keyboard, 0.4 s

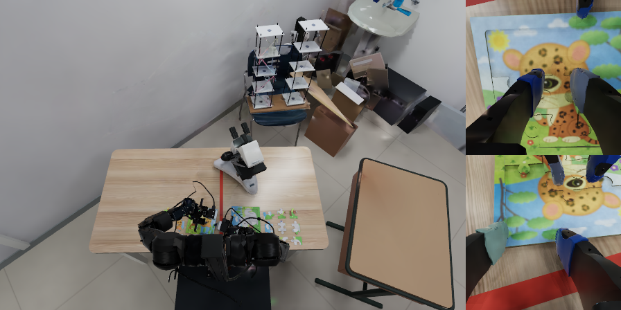R -89 1314 334, -84 49 24, 27 -1 96, 40. L -129 1302 383, 34 94 -5, -17 1 -99, 21. Camera 1329, 0 86 51, 100 -1 0

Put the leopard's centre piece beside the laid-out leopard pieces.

L> a1 f11 x1
